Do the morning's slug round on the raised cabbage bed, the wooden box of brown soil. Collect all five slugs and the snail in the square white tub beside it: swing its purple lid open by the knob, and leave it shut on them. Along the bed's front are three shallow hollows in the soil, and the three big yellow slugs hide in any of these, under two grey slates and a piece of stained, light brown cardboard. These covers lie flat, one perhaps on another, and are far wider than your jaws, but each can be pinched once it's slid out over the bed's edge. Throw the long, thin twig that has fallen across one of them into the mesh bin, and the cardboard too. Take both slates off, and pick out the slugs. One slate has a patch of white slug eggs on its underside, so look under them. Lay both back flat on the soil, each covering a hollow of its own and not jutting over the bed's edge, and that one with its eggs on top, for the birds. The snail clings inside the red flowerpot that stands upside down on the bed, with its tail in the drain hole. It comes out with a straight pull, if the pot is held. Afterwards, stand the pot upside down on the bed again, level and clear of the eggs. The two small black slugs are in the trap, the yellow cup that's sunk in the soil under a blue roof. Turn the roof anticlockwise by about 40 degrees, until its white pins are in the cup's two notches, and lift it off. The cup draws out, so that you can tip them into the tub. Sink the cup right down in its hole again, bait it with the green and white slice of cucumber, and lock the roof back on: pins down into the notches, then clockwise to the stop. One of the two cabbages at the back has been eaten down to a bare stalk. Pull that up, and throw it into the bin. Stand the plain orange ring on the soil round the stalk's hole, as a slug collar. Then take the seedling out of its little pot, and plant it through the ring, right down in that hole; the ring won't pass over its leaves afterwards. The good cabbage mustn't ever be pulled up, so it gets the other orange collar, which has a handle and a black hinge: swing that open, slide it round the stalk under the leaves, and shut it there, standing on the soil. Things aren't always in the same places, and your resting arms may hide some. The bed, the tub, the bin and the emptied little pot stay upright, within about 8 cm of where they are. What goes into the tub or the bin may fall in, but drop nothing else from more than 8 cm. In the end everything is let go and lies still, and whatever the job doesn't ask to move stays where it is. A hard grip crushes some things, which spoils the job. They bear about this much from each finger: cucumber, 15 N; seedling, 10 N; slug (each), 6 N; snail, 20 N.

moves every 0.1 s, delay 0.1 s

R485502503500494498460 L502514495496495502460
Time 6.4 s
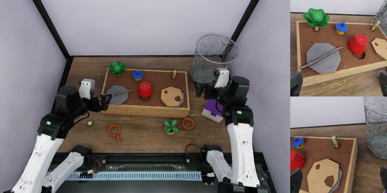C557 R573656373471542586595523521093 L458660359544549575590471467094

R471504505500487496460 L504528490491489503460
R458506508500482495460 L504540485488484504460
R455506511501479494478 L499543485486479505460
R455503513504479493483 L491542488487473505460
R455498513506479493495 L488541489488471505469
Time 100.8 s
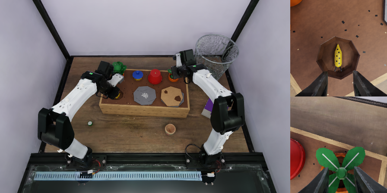C557 R549690418481575563596500528029 L465697383521593531583500444030

R500506498
R501504498
R501502498
R501502498
R501502498
R501502498
R501488497
R501474497
R509469488501504500500
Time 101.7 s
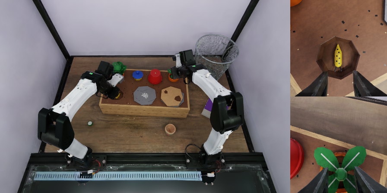C557 R549691417482576562596500528030 L465697383521593531583500444030

R517467481502507500500
R526479469502511499500
R533483462502515500500
R536488460502517500500
R536491462502518501500
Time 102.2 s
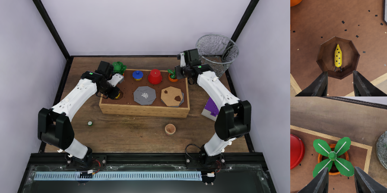C557 R555682410487574566598498521030 L465697383521593531583500444030

R536493464503518501500
R536496464503519501500
R536500465503519501500
R536504466503519501500
R536509467503519501500
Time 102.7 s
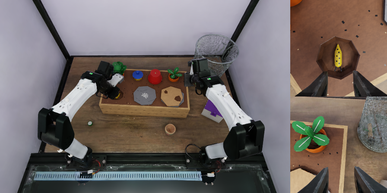C557 R567680397499572570600497504030 L465697383521593531583500444030

R535511468504519501500
R534510469505519501500
R534508470506519501500
R534508471507519501500
R535509471507519500500
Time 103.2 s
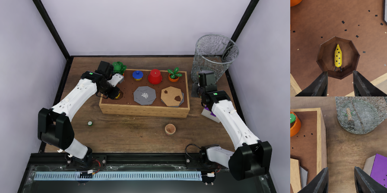C557 R579686384513570570599497485030 L465697383521593531583500444030

R534510471506519500500
R534510471506519500500
R534510470506519501500
R534512469506518501500
R525508478504514501500
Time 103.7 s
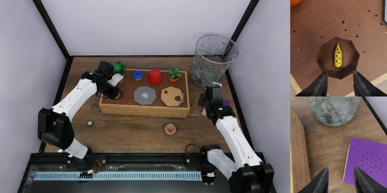C557 R590690372526566571594498467030 L465697383521593531583500444030

R522508480503513500500
R520509482502512500500
R520515480501512500500
R517513483500510500500
R513510487501508500500
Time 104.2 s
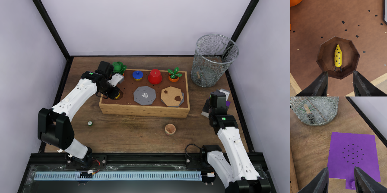C557 R598693365535563570590499456030 L465697383521593531583500444030

R510512491500506500500
R509517491499506501500
R508515493500505501500
R506510495502505501500
R506508497503505500500
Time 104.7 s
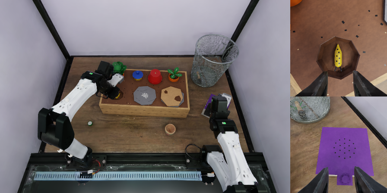C557 R600696362538563568588499452030 L465697383521593531583500444030

R505509497502504500500
R506508497502505500500
R505504498502504501500
R505502499503504501500
R504501499503504501500
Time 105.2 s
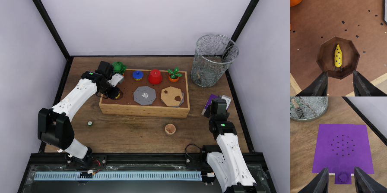C557 R601699361539562568587499451030 L465697383521593531583500444030

R503501499502503501500
R502502499502503501500
R503502499501503501500
R502502499501503500500
R502501499
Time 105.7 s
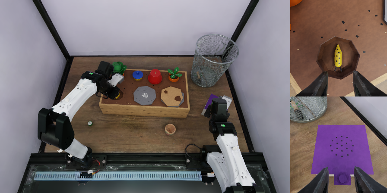C557 R601699361540562568586500450030 L465697383521593531583500444030

hold
hold
hold
hold
hold
